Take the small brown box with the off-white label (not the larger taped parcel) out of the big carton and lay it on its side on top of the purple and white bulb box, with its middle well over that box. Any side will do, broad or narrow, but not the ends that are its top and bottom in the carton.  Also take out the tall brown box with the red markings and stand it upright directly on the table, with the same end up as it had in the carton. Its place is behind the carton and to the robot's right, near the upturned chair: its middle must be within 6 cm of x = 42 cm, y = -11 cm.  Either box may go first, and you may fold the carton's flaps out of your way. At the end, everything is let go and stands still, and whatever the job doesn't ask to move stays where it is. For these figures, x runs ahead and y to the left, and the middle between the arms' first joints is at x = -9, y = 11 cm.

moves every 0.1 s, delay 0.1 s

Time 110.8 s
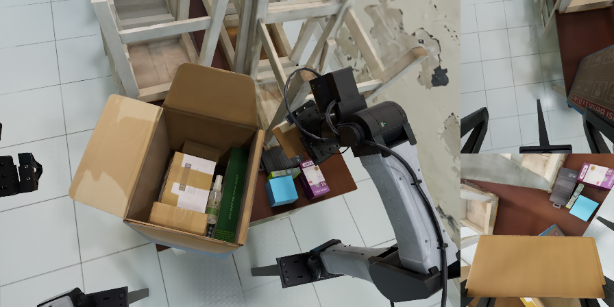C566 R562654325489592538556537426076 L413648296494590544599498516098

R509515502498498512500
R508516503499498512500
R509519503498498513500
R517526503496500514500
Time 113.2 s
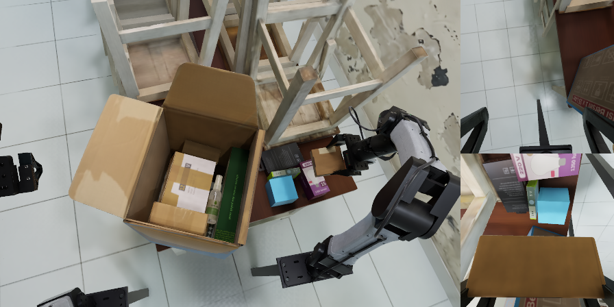C566 R601705330453588505516514402075 L413648296494590544599498516098

R508526502496505512500
R507524505498505510500
R506523507499505510500
R509532507497506512500
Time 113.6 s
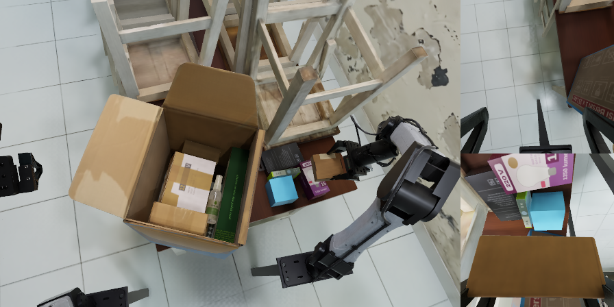C566 R605716331447585501510507401075 L413648296494590544599498516098

R505526502498505511500
R503526501499505510500
R501527502500505509500
R502534503499505510500
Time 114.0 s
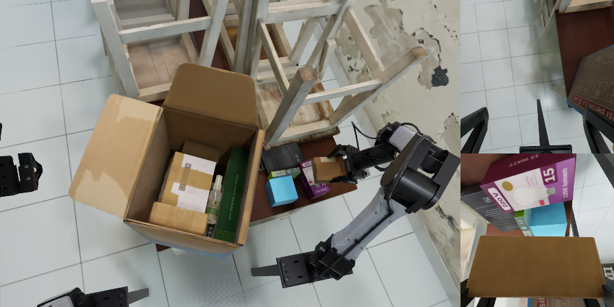C566 R609726331442582500505503400075 L413648296494590544599498516098

R500526501499504509500
R497521501500503507500
R495516502502502506500
R494518502502502506500
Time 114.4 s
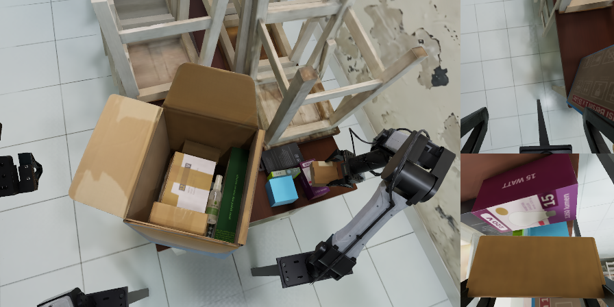C566 R611736331440580499503501400075 L413648296494590544599498516098

R493519499501502506500
R492513498501502506500
R492510498501502506500
R492508497501502506500
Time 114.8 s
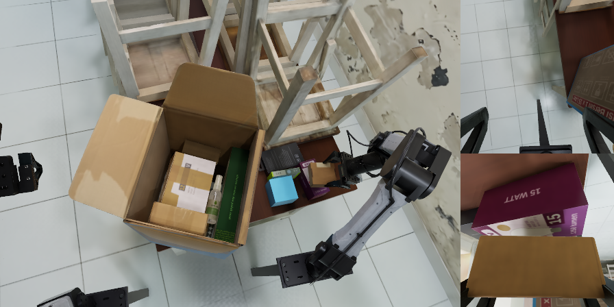C566 R612741332441581500503502400075 L413648296494590544599498516098

R491509495500502507500
R490509495499502507500
R490509494499502507500
R490509494499502507500
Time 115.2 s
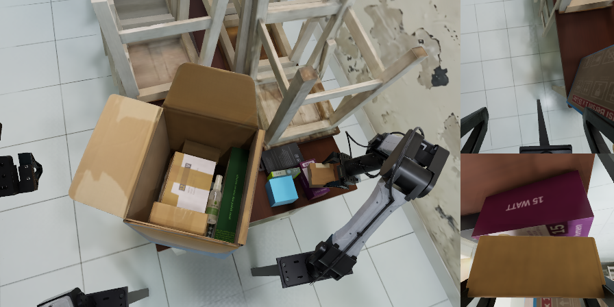C566 R612744332441581500503502400075 L413648296494590544599498516098

R490506495500502507500
R490503495500502507500
R490501495500502507500
R490500494499502507500
